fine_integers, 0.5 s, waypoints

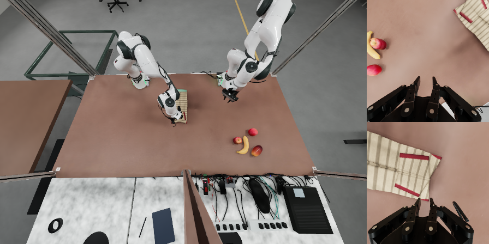R 497 -116 56, 1 -3 -100, 96 28 1, 31. L 374 384 243, 0 0 -100, -70 -72 0, 39. Camera 877 -12 1040, -35 1 -94, 1 100 0
49676,-11634,5611,18679,24899,-228,3066,37398,38429,24270,-29098,11816,85,3851

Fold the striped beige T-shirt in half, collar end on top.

50196,-11057,4703,19123,24967,-119,3050,37407,38437,24274,-29089,11820,88,3806
